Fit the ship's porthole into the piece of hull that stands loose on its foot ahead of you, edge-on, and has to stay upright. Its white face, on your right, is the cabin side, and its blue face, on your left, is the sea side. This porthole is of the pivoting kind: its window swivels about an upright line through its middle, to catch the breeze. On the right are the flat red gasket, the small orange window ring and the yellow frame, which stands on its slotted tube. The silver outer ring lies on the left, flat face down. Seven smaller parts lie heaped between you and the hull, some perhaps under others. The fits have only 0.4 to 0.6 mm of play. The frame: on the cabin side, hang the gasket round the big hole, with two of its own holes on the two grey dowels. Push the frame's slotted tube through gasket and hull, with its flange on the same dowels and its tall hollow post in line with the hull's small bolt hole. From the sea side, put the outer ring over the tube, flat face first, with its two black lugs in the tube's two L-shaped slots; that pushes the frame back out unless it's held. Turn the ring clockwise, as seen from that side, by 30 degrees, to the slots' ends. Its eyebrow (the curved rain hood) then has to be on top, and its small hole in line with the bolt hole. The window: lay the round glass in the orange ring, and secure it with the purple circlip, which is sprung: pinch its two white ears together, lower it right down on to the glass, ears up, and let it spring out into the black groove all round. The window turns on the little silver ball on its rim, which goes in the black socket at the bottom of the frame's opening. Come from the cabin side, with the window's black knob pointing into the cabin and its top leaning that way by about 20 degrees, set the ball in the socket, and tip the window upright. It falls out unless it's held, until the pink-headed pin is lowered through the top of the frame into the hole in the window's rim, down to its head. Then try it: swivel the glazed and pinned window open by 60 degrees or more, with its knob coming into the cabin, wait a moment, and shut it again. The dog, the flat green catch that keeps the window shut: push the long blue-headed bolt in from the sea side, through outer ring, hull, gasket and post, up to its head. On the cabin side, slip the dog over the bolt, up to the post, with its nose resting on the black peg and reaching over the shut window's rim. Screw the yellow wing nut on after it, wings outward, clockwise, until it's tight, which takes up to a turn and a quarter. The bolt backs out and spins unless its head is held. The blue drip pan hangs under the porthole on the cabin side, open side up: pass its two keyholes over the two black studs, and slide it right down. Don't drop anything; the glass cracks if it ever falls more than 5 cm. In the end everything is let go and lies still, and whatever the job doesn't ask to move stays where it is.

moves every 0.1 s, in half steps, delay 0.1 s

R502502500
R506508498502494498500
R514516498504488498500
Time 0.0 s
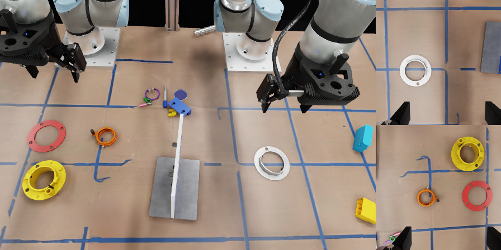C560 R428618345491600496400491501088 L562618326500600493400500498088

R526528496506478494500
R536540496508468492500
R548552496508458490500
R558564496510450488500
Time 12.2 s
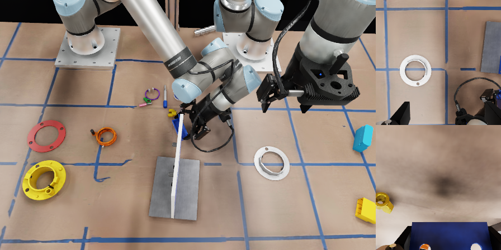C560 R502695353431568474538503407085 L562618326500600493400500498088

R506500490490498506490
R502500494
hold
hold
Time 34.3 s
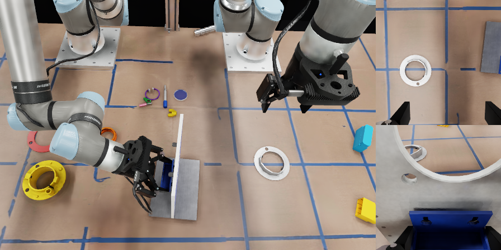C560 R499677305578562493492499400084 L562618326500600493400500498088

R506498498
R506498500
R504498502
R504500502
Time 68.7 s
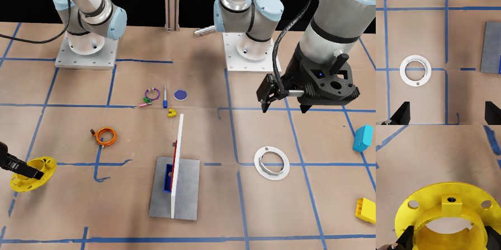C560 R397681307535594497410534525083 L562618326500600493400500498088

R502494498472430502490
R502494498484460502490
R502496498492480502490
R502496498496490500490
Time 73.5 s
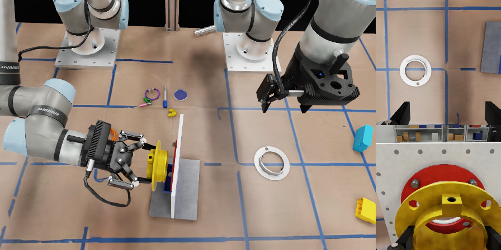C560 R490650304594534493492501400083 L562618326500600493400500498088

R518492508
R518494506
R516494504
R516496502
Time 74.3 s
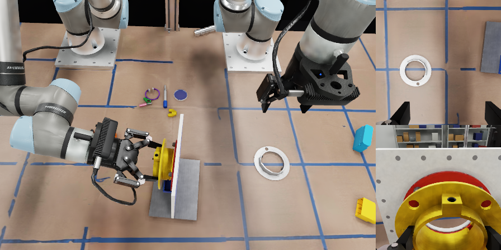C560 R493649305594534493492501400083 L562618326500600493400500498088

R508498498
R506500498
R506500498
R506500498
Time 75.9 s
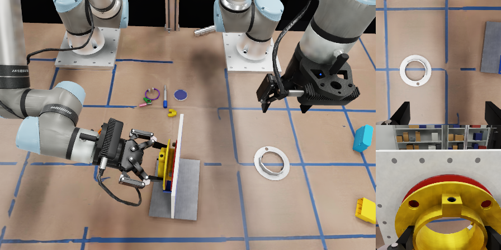C560 R496649305594534493492501400083 L562618326500600493400500498088

hold
hold
hold
hold
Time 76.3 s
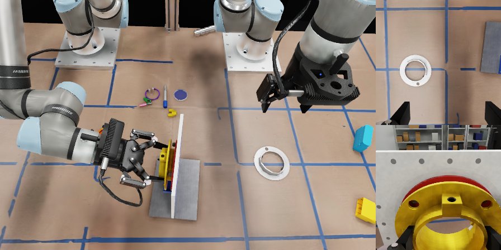C560 R497649305594534493492501400083 L562618326500600493400500498088

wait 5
R500500500
R502500500
R504498500
R506498500
R506500500
R506500500
R508500500
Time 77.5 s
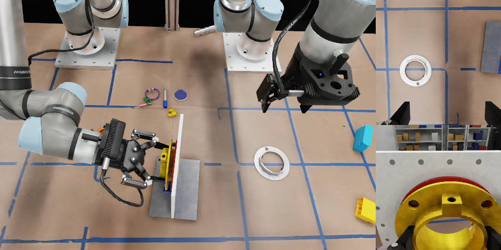C560 R498649305594534493492500400083 L562618326500600493400500498088

R508500500
R508500500
R508500500
R508500500
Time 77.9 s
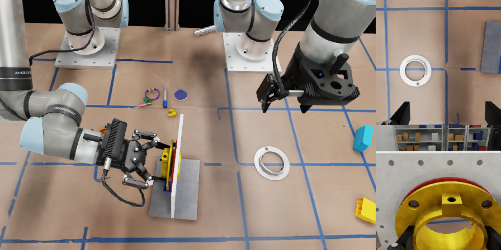C560 R498649305594534493492500400083 L562618326500600493400500498088

R508498500
R508498500
R508498500
R508498500
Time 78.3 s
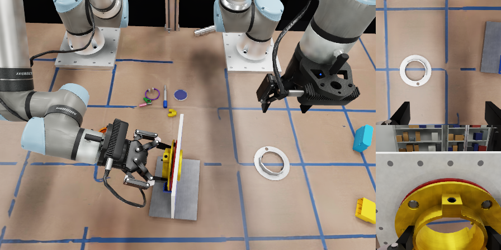C560 R499649305594534493492500400083 L562618326500600493400500498088

R508498500
R508498500
R506498500
R504498500
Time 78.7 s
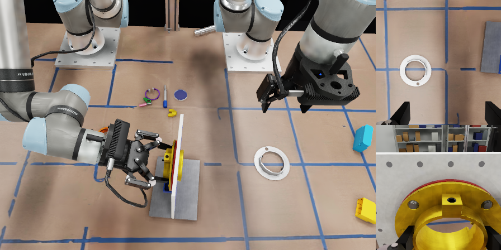C560 R500649305594534493492500400083 L562618326500600493400500498088

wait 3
L504510496502496500500
L512540484504484504500
L528584468510466508500
L546636452514446512500
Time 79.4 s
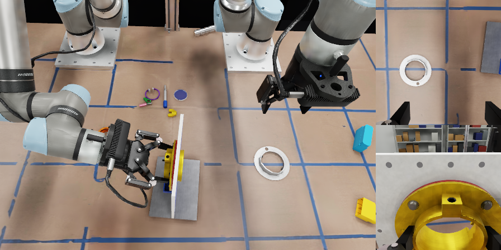C560 R500649304594534493492500400083 L562620325500600494400500494088

L564686444520428516500
L578726442526412518500
L564686456522428514500
L568702464524420514500
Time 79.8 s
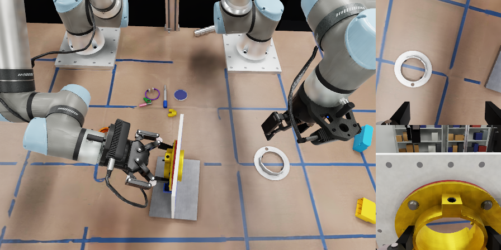C560 R500649304594534493492500400083 L570642319494600501407495465088

L570712476526416514500
L574726486528412514500
L572724496530412514500
L564698504528422512500
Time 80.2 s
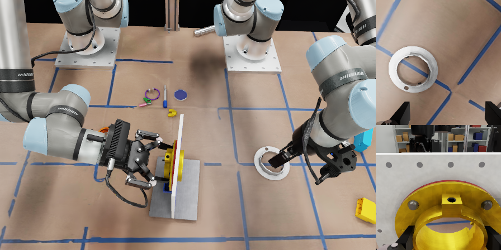C560 R500649304594534493492500400083 L578667316487599509424496435088

L548652508522438508500
L532602508514460506500
L518560506508476504500
L510532504504488502500
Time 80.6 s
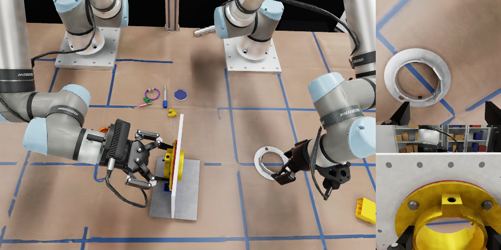C560 R500649304594534493492500400083 L584684316481597513442499418088

L504516502502494502500
L502510502
L502506502
L500504502
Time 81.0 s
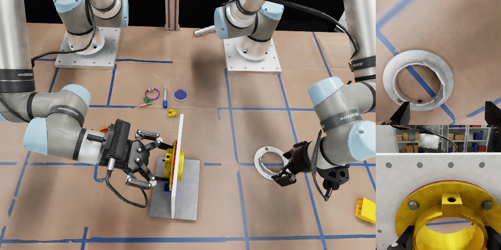C560 R500649304594534493492500400083 L584686316480597513444500417088

hold
hold
hold
hold
L498510500500500500460
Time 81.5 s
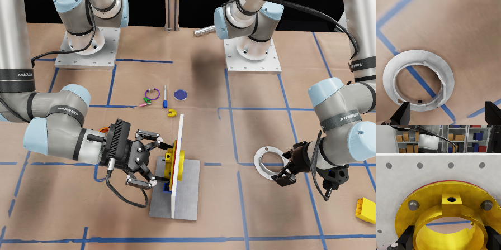C560 R500649305594534493492500400083 L584686317479597513444500417088

L496522502500500500460
L494532504500500500460
L492540506
L492544506500500500460
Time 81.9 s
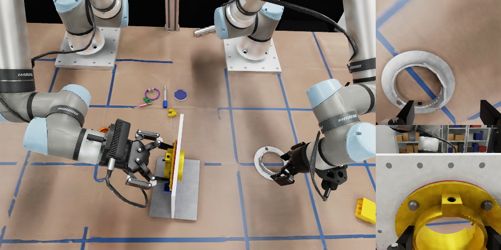C560 R500649305594534493492500400083 L584689317479597513445500417062

L490546506500500500461
L490548506500500500475
L490546506500500500475
L490536504500500500480
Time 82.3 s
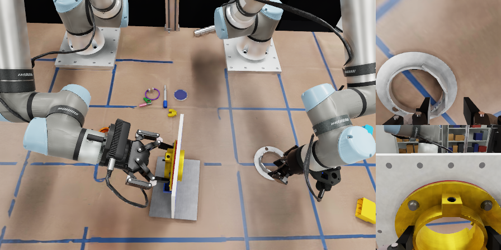C560 R500649305594534493492500400083 L583694318479597513445500417030

L492530504500500500493
L492524502
L494520502
L494518502
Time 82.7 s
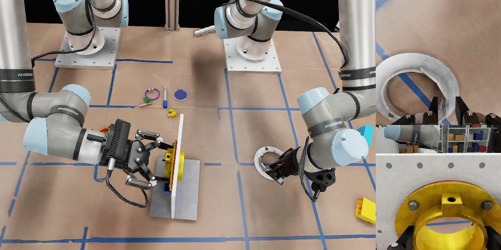C560 R500649305594534493492500400083 L582698318479597513445500417023

L496512502
L496508502
L496504500
hold
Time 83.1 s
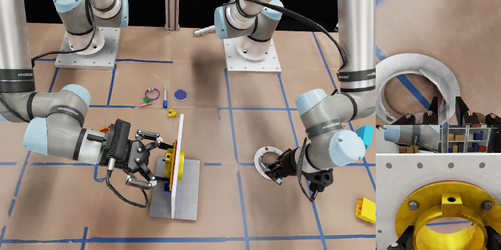C560 R500649305594534493492500400083 L582699318479597513445500417023

L498500500500500500478
L498500500500500500478
L500500500500500500478
hold
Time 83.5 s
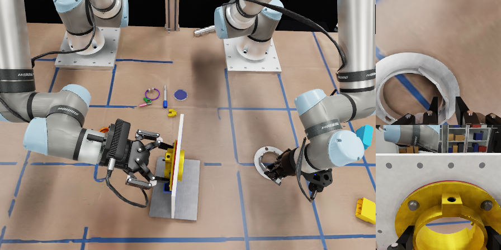C560 R500649305594534493492500400083 L582700318479597513445500417013

L500498500500500500488
hold
hold
hold
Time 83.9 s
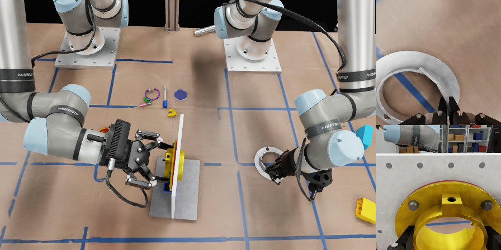C560 R500649305594534493492500400083 L582700319479597513445500417005

L502494500
L502490500
L502478500
L502466498
L502456496
L502450496
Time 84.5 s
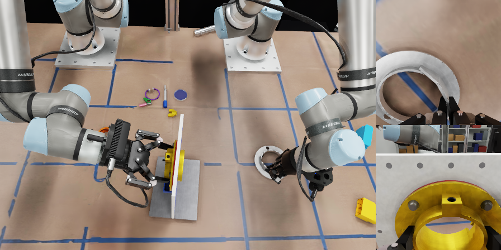C560 R500649305594534493492500400083 L582697319479597514445500417005

L502448496
L502450496
L502460496
L502472498
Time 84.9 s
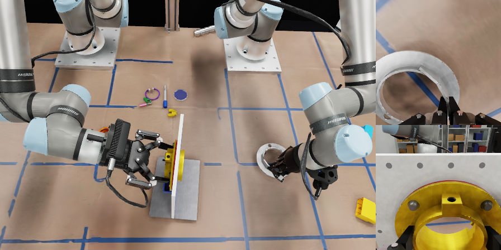C560 R500649305594534493492500400083 L582692319479597514445500417005

L502482498
L502490498
L502494496
L502496496
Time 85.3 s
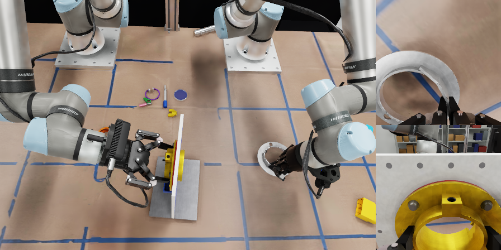C560 R500649305594534493492500400083 L582690319479597514445500417005

L502496496
L502498498
hold
hold
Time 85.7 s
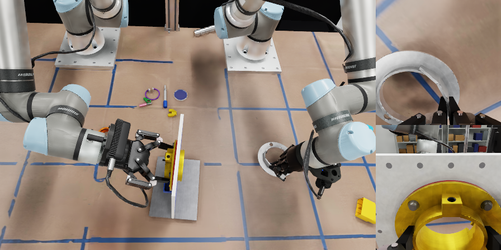C560 R500649305594534493492500400083 L582689318479597513445499417005

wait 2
L490498500502504504496
L464490496504510518496
L426474490506520540496
L384454482506528564496
L352426472504534584496
L336398460498534598496
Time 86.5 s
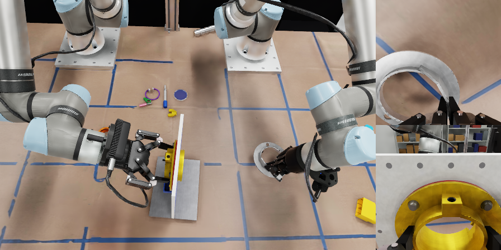C560 R500649305594534493492500400083 L572686317464591518438491422005

L336374446494528604496
L350364436490520600496
L374368434488510588496
L408394444488504568496
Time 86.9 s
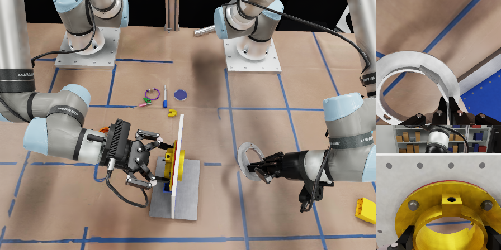C560 R500649305594534493492500400083 L553671311432570522439462430005

L442428460492500544496
L466458474496498526496
L484480486498498514496
L492492494500500506496
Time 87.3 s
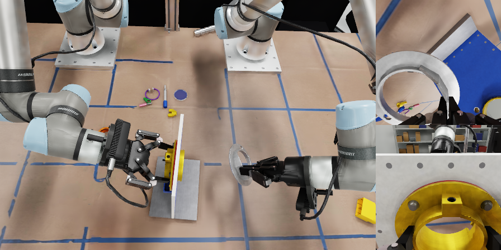C560 R500649305594534493492500400083 L546662306420557520447450432005

L496498498
hold
hold
L496500500500500502496
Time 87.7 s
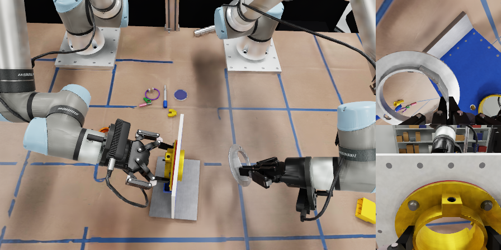C560 R500649305594534493492500400083 L546662306420556520448449432005

L492498502500504506496
L484494502500508510496
L474488504500512518496
L464482504498518524496
